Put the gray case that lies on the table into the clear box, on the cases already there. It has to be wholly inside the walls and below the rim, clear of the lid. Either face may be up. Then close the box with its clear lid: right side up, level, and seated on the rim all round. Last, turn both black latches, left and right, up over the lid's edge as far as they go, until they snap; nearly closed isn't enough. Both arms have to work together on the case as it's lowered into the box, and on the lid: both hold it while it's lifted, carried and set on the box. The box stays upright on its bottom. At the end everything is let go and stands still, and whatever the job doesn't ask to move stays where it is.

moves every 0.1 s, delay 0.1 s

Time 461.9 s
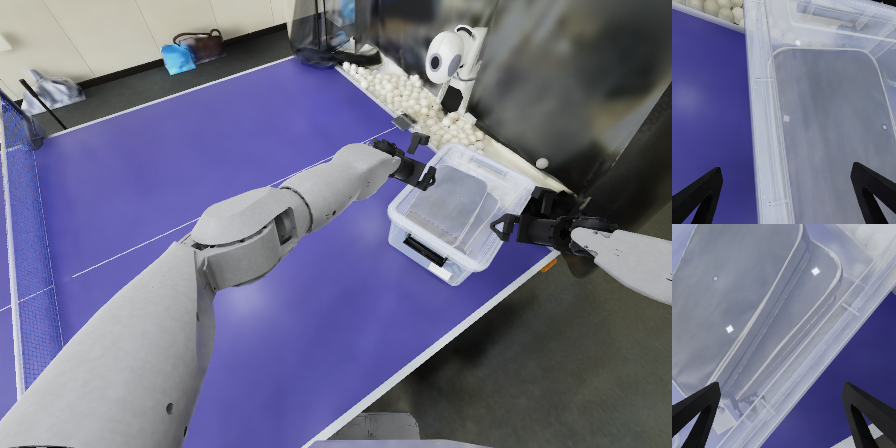C558 R612669358479577560597526501090e664584234 L563668400565569532564472429090e464600300 E500556

R493502505 L508502494
R491501506 L508501493
R491500506 L509502491
R492498506 L511501491
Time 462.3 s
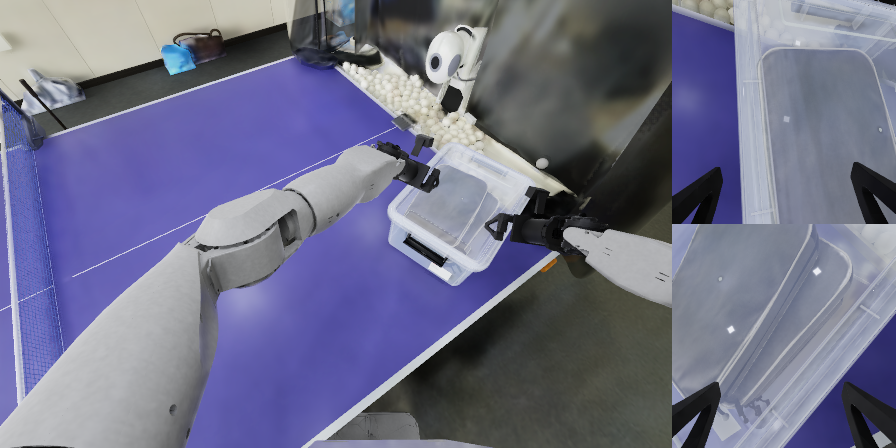C558 R609670359479577560597526501090e663586235 L565668399565569532565473429090e465600300 E500556

R494497505 L510501492
R492497505 L510500493
R491496505 L509500493
R490495506 L511499491
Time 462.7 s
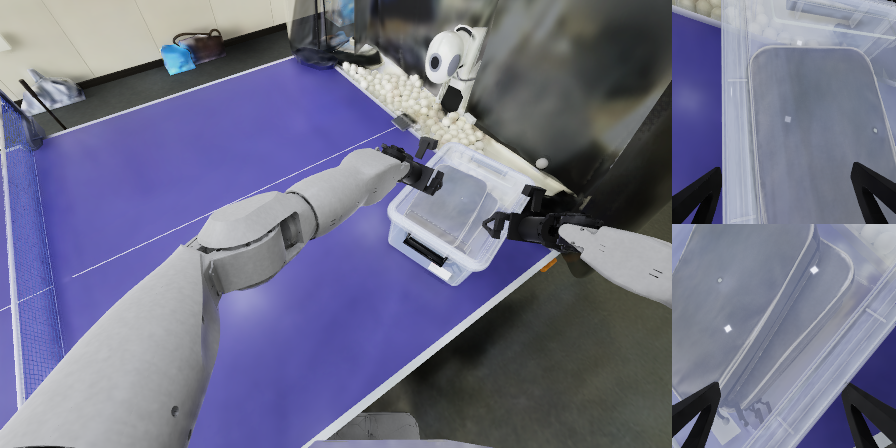C558 R609671361481578559597524500090e662587237 L567669398564569534566474429090e465601299 E500556

R490495506 L513499489
R488494507 L514499488498502499500
R488493506502500502500 L514499488497503498500
R489493506503499502500 L514499488497503498500
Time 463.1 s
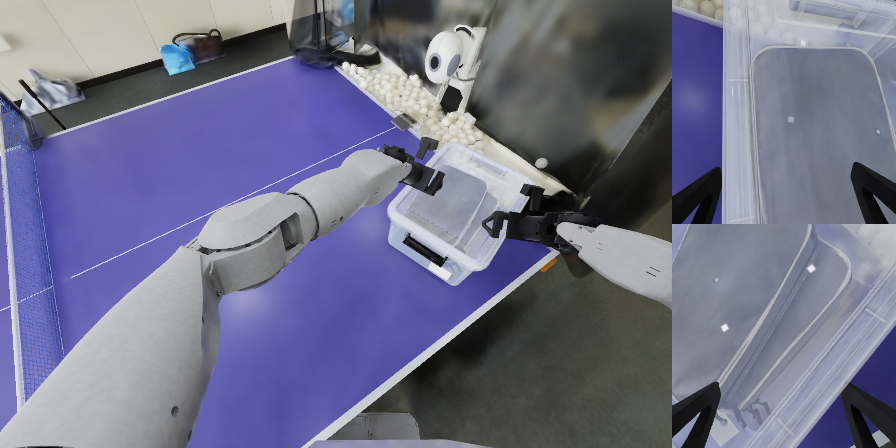C558 R609671361483579558597522499090e661588237 L567669398562570535567475430090e465601299 E500556

R489493506503499503500 L514498488498503498500
R488493505502499503500 L514498488498503498500
R488494505502499503500 L514498488498502498500
R488493505503498503500 L514498489498503498500
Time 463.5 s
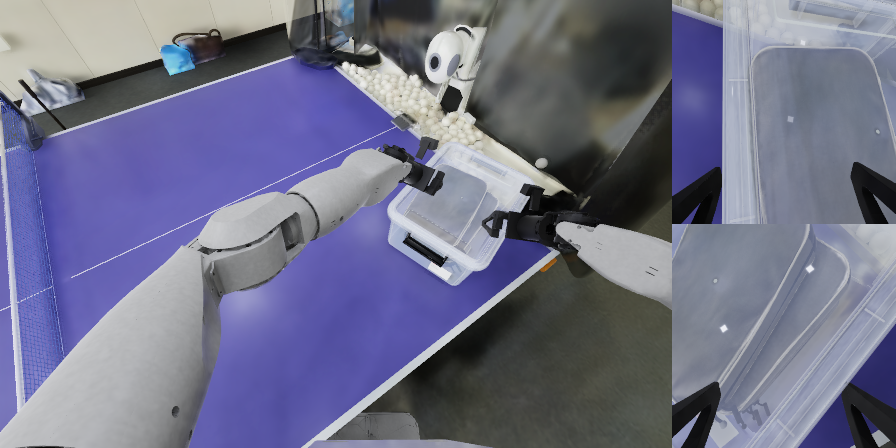C558 R609671361483579558597522498090e661588238 L567669398562570535567476430090e465601299 E500556

R489494505502498503500 L513498489498503497500
R489494505502499503500 L512498490498503497500
R489494504502499503500 L513498490498502498500
R488494504502498503500 L512498490498502498500
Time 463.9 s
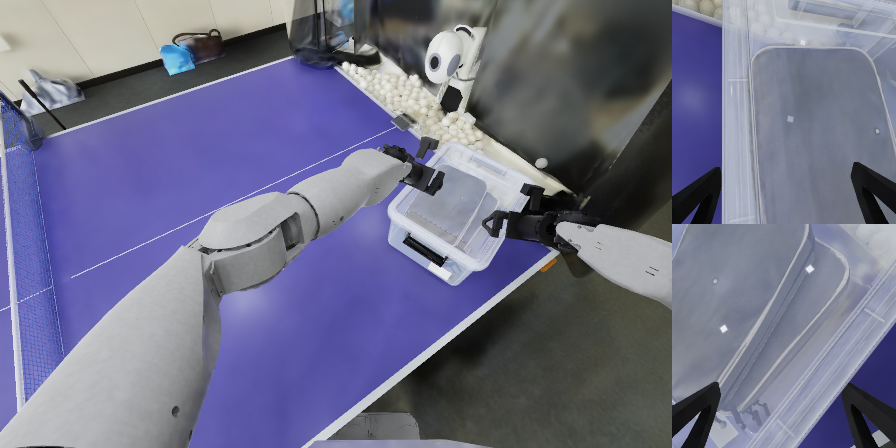C558 R609671361483579559597522498090e661588238 L567669398562570535567475430090e465601299 E500556

R488494505502498503500 L512498490498502498500
R488494504502498503500 L511498490498502498500
R488494504502498503500 L511498490498502498500
R488494504502498503500 L511498491498502497500
R488494504502499503500 L511498490498502497500
R488494504502499503500 L512498490498502497500
R488494504502498503500 L511498490498502497500
R488494504502498503500 L511498491498502497500
R488494504502498503500 L511498491498502497500
R488491504502498503500 L511495491498503498500
R488488504502498503500 L511492490498503498500
R488484504502498503500 L511488491498502497500
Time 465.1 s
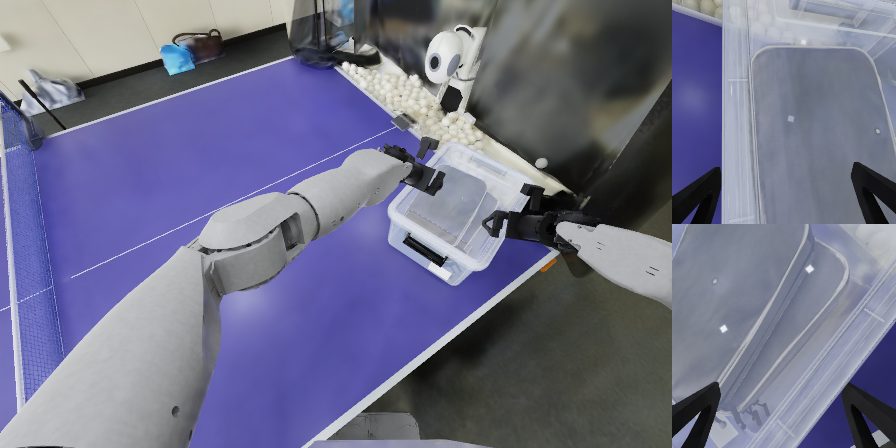C558 R609671361483579558598522498090e661588237 L567669398562571534567475430090e465601299 E500556

R488481505503498503500 L511485493499502497500
R488477505503498503500 L511482493499502497500
R488474505503498503500 L511479494499502497500
R488472505502498503500 L511477494499502496500
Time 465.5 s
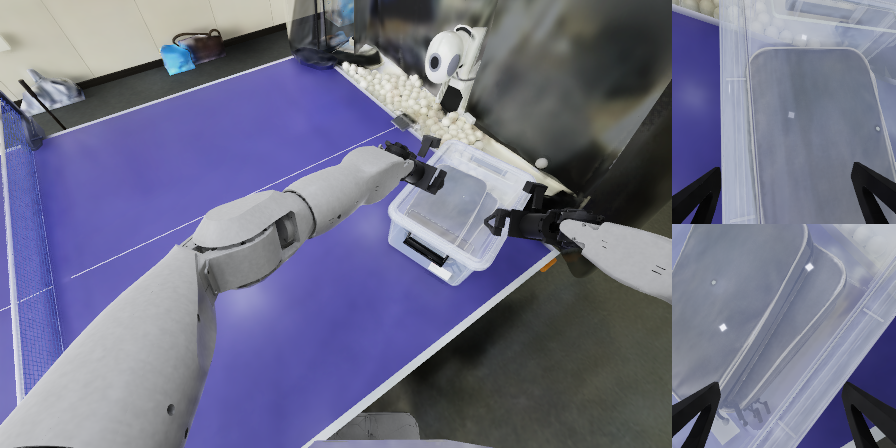C558 R610667361484579559598521498090e662586237 L567665397561571534567476430090e463600300 E500556

R487473504502498504500 L510477495499502497500
R484481504502498504500 L509484495499502497500
R483488503502497504500 L509490495499501497500
R484492501502497504500 L510494495499501497500
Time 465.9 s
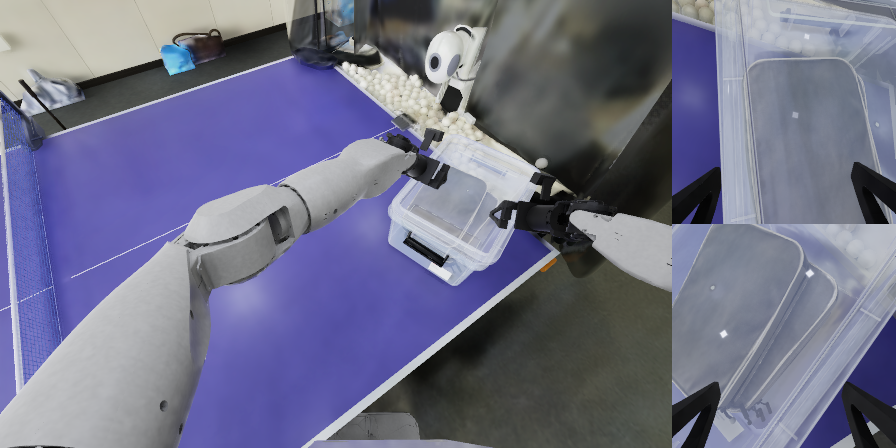C558 R610662362485579559598521497090e663584237 L567661397562571533567475430090e461599301 E500556

R483493501501497504500 L509495495499501497500
R483493501501497504500 L510495495499502497500
R483493501501497504500 L509495495499502497500
R483493501502497504500 L510494495499501497500
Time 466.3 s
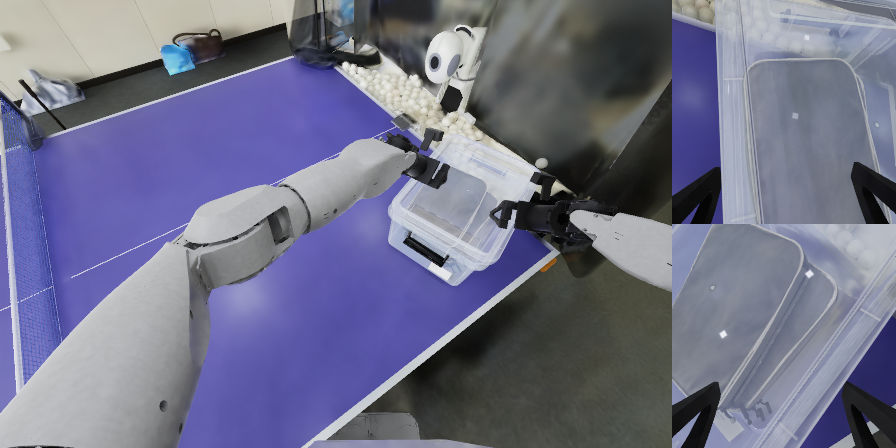C558 R610662362485579559598521497090e663584237 L567661397562571533566475430090e461599301 E500556

R484493502502497504500 L510493495499501497500
R484493502502497504500 L510494495499501497500
R484493501501497504500 L510494495499502497500
R484494501501497504500 L510494495499502497500
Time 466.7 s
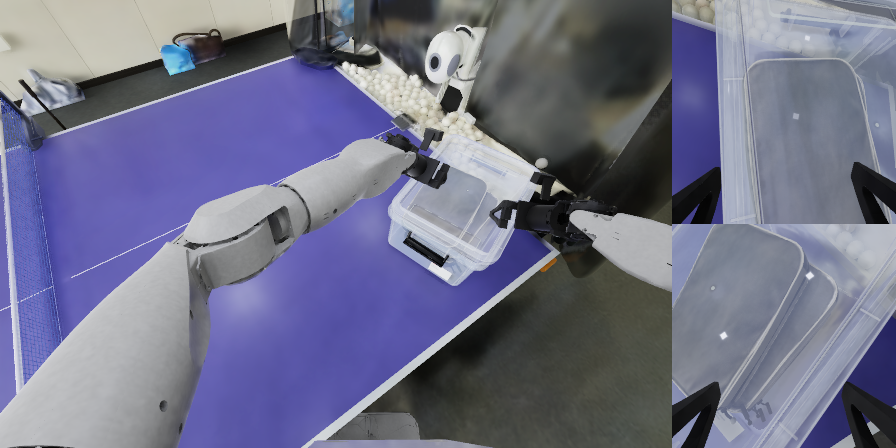C558 R610662362485579560598521497090e663584237 L567661397562571533567475430090e461599301 E500556

R484493501501497504500 L510494495500501497500
R484493501501497504500 L510493495500501497500
R484493501502497504500 L510494495500502497500
R484493502502497504500 L510494495499502497500
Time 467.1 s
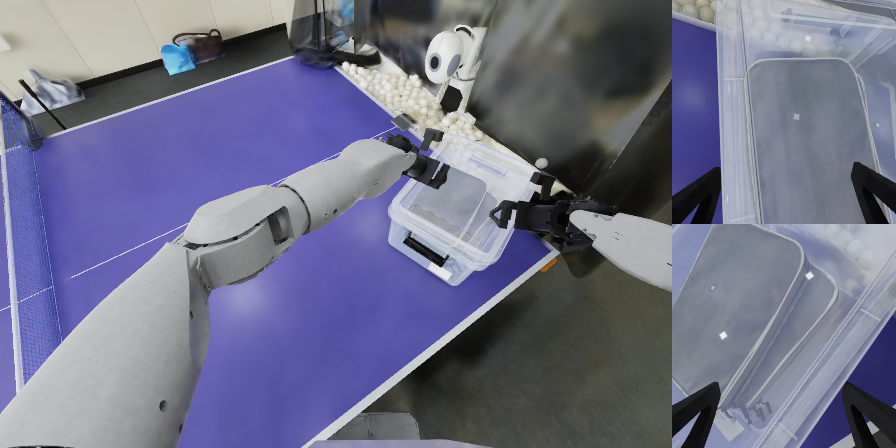C558 R610662362485579559598521497090e663584237 L567661397562571533567475430090e461599301 E500556

R484493502502497504500 L510493495499502497500
R483493501501497504500 L510493496499501497500
R483493501501497504500 L510493496499501497500
R482495501502498505500 L509495496500503498500
R480498500503500505500 L509496497500504498500
